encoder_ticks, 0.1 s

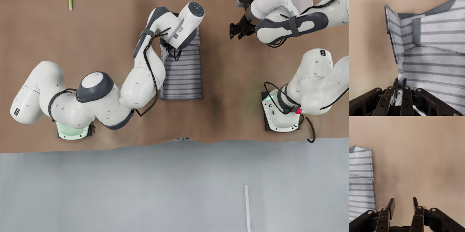R joints 81 -23 -57 -163 -18 154 40, 313 -300 135, 0 22 -98, 2 -98 -22, 40. L joints -120 63 70 -100 -47 101 -36, 282 30 99, 1 32 -95, 2 -95 -32, 12. Camera -287 13 1303, 18 0 -98, -4 -100 -1
2965,1782,1403,189,1845,3803,2503,40,678,2769,2848,912,1513,3193,1642,12

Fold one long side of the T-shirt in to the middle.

2965,1782,1403,189,1845,3803,2503,40,739,2813,2816,1017,1534,3133,1610,0
